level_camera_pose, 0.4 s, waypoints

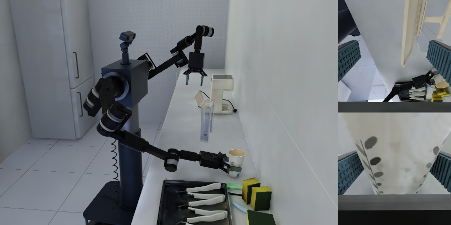R 358 796 1381, 98 22 0, 0 0 -100, 75. L 159 503 1880, -9 96 -25, 96 1 -28, 83. Base. Camera 852, 0 34 94, 100 0 0
R589699595598522500500500400075 L540626720491596475596501472083 B500500500

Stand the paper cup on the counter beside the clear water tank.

R590698595598521500500500400075 L540626720491596475596501472084
